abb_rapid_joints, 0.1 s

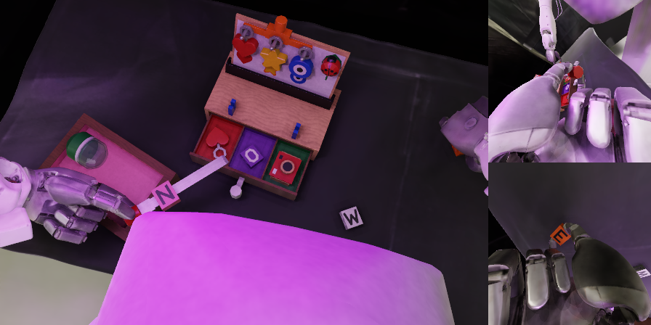R joints 97 -53 -40 87 -127 6 -8, 505 -324 53, 23 -44 -87, -89 -45 0, 31, tips -49 -75 199, -46 -116 198, -26 -77 97, -6 -78 92, 12 -86 82. L joints 149 -62 -107 117 11 25 -5, 237 206 171, -20 -98 0, 1 0 -100, 18, tips -45 83 193, -43 113 194, -27 81 95, -5 83 90, 13 89 80. Camera 174 24 794, 27 6 -96, 21 -98 0
T_ROB_R: MoveAbsJ [97.4,-53.4,-39.5,86.9,-127.2,6.5,-7.6], vmax, fine, tool0;
T_ROB_R: g_MoveTo 31.3;
T_ROB_R: Set_thumb [-49.0,-75.3,198.9];
T_ROB_R: Set_index [-46.4,-116.2,198.1];
T_ROB_R: Set_middle [-26.2,-77.0,96.6];
T_ROB_R: Set_ring [-6.3,-78.5,91.7];
T_ROB_R: Set_little [12.2,-85.6,82.5];
T_ROB_L: MoveAbsJ [149.0,-61.9,-106.8,117.0,10.9,25.4,-5.5], vmax, fine, tool0;
T_ROB_L: g_MoveTo 18.2;
T_ROB_L: Set_thumb [-44.6,82.7,193.0];
T_ROB_L: Set_index [-43.4,113.0,194.0];
T_ROB_L: Set_middle [-27.0,80.9,94.5];
T_ROB_L: Set_ring [-5.3,82.9,90.2];
T_ROB_L: Set_little [12.6,89.0,79.6];

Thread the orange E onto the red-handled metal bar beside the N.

T_ROB_R: MoveAbsJ [97.4,-53.4,-39.6,86.8,-127.2,6.5,-7.6], vmax, fine, tool0;
T_ROB_R: g_MoveTo 0.0;
T_ROB_L: MoveAbsJ [148.6,-61.0,-105.7,117.0,11.0,24.6,-5.7], vmax, fine, tool0;
T_ROB_L: g_MoveTo 0.0;
T_ROB_L: Set_thumb [-44.5,82.7,193.0];
T_ROB_L: Set_index [-43.2,112.6,193.8];
T_ROB_L: Set_middle [-27.1,80.9,94.4];
